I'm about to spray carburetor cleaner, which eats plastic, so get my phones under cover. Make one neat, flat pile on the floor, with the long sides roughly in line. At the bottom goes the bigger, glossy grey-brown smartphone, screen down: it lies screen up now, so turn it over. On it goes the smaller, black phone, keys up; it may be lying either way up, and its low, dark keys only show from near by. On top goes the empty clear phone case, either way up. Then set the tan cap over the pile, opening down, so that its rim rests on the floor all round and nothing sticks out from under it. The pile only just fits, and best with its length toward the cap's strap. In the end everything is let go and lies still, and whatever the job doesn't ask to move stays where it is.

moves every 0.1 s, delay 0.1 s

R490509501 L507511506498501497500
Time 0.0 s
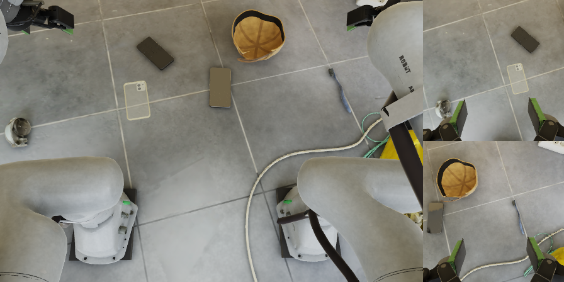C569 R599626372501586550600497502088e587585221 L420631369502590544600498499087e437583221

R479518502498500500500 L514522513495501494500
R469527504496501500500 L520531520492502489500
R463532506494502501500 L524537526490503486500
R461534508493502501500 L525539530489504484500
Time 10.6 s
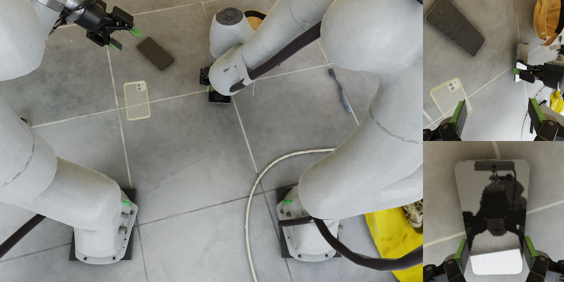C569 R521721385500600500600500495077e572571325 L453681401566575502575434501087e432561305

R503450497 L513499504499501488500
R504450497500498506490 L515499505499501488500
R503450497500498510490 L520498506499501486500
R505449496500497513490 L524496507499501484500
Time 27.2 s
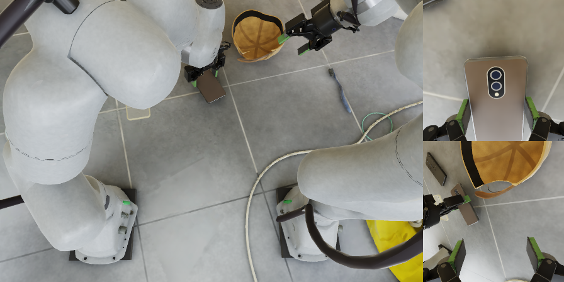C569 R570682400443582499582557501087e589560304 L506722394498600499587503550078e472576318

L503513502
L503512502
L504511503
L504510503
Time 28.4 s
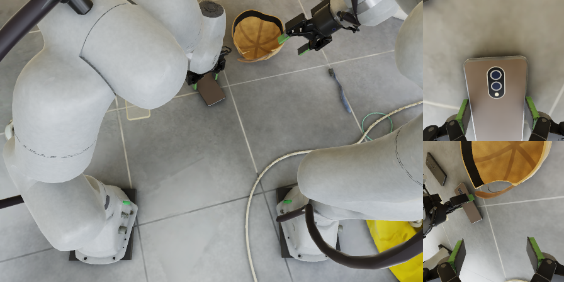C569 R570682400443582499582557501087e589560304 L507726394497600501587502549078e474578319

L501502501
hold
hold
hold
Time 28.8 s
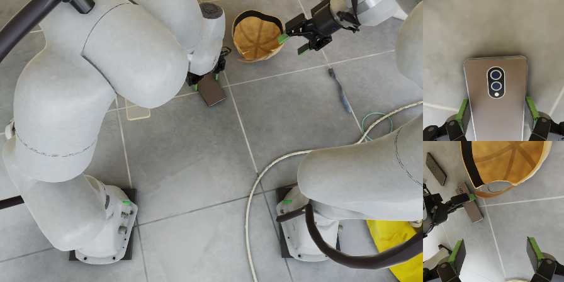C569 R570682400443582499582557501087e589560304 L507727395498600501586501551078e474579320

hold
L501499500500501499514
L501499500500501500510
L500499500500501500510
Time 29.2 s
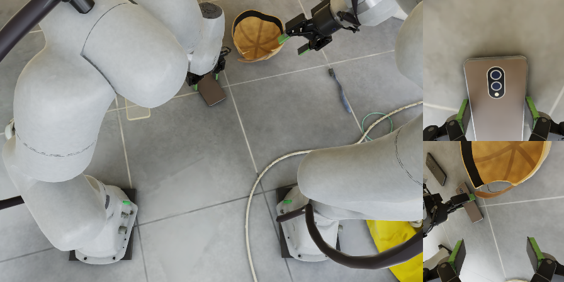C569 R571682400443582499582557501087e589560304 L507727395498600501586501551079e474579320

L499500500500501500507
hold
L498501498
L498501498
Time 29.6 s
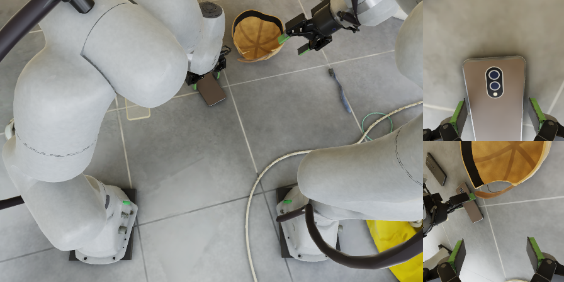C569 R571682400443582499582557501087e589560304 L508727395499600502587500550087e474579320

L499501498
L499501498
L499501498
L499501498
L499498498
L499495499
L499491499
L500487499
L500481500
L500475500
L496464502
L491454503
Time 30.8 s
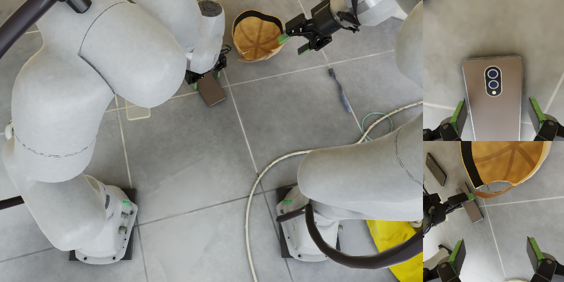C569 R571682400443582499582557501087e590560304 L508725396500600502586500550087e473578319

L474448511499497501500
L459446519499494501500
L451456522499492502500
L449468521499492502500
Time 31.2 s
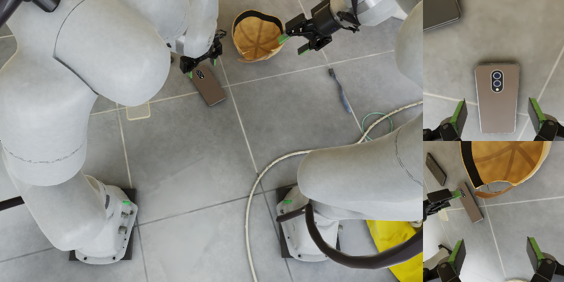C569 R571682400443582499582557501087e590560304 L502713401501600501584499554087e467573317

L451478520499493502500
L465486512499496502500
L467490513499496502500
L466492515499496502500
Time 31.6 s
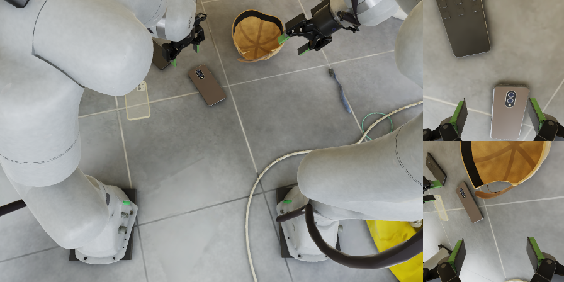C569 R571682400443582499582557501087e590560304 L489708408501600501579498561087e461571318

L461493520499495502500
L468493517499496501500
L468499520498496501500
L468504521498495501500
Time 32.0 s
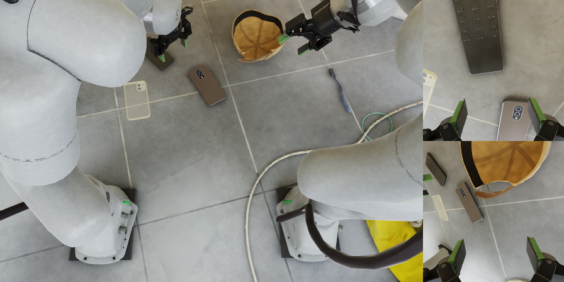C569 R571682400443582499582557501087e590560304 L478708412501600501576499565087e459571320

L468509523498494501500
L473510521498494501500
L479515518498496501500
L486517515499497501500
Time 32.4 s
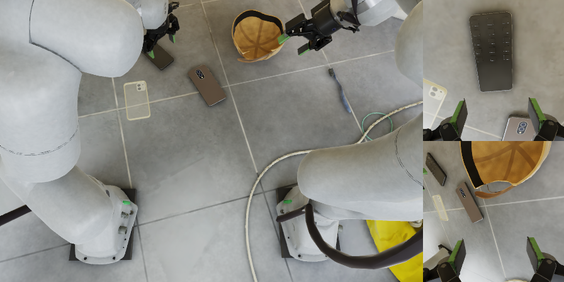C569 R571682400443582499582557501087e590560304 L469710417501600501573499569087e457573323

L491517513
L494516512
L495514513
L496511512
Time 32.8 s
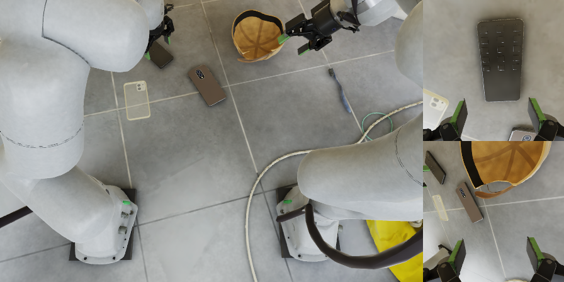C569 R571682400443582499582557501087e590560304 L465715418500600499571500570087e458576327

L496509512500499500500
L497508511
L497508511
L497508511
